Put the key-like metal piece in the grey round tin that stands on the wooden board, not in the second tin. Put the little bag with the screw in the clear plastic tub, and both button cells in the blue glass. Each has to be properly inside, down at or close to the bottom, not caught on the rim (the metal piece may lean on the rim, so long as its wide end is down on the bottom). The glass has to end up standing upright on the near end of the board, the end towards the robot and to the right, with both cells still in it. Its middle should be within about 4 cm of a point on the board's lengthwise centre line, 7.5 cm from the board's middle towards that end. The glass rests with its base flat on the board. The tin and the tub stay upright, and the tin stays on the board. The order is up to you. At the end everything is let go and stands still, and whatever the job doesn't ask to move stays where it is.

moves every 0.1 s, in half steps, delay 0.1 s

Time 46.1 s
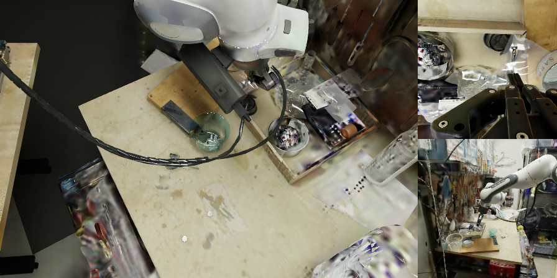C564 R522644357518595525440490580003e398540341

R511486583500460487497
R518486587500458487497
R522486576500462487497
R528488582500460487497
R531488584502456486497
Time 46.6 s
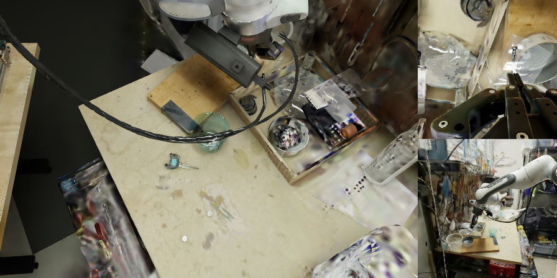C564 R524642373518593531422494563003e400541343

R527488570500462487497
R530490576500458487497
R532490580500454487497
R527490567499460489497
R530494573498472493497
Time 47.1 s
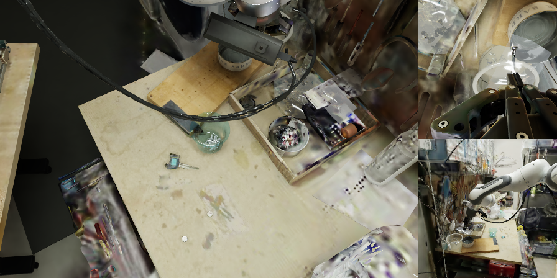C564 R528642386517591537411498546003e405546344

R533500575497480495497
R535502582495486496497
R531524574494488498497
R527542560493492499497
R521536534493496499497
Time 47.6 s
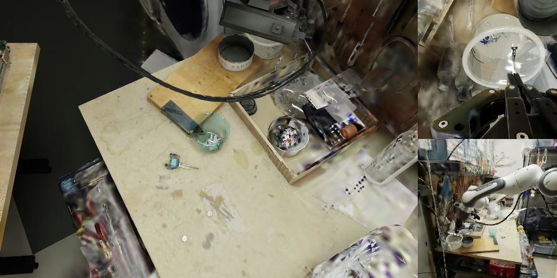C564 R533645400516590540407500537003e410552348

R517540514493498499497
R514536502493498496497
R513534498494498495497
R511530499494498495497
R510522501492496494497
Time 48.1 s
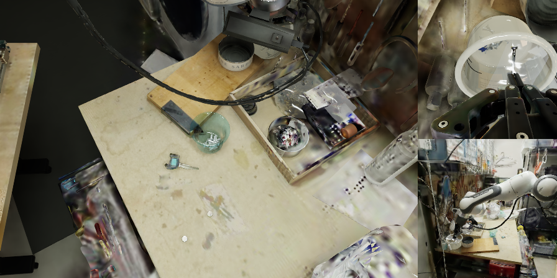C564 R534655403514590541407498538003e414559349

R510516501492496494497
R510510501492494494497
R509508502492494494497
R509508502492494494497
R509508502492494494497
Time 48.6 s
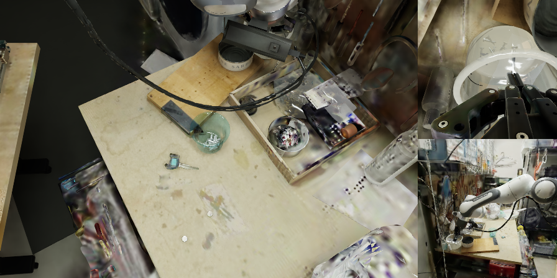C564 R534660402514590541408497539003e416561349

R509504502492492494497
R509498502491492492514
R510492503491492492511
R510490503491494492510
R509488502492494494500
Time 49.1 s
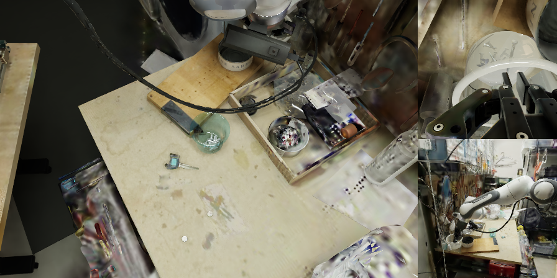C564 R534662402514590541408497538015e416562349

R509490502492494494500
R506490502494494495500
R503492503495496496500
R500494500
R498496496
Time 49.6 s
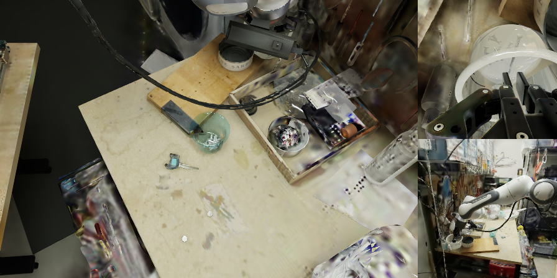C564 R535661403515591538407501536014e416562350

R497498495
R497498495
R496498499
R496496499
R494496500
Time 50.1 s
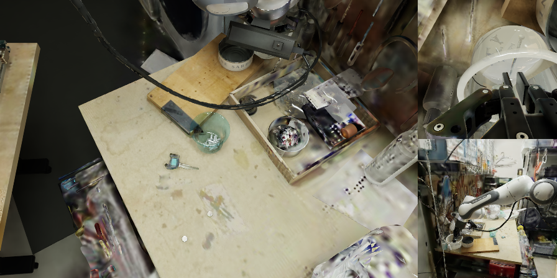C564 R536661403516591538407501536014e416562351

R494496500
R494498500
R494500500
R494500500
R494500500
R494500500
R494500500
R496500499
hold
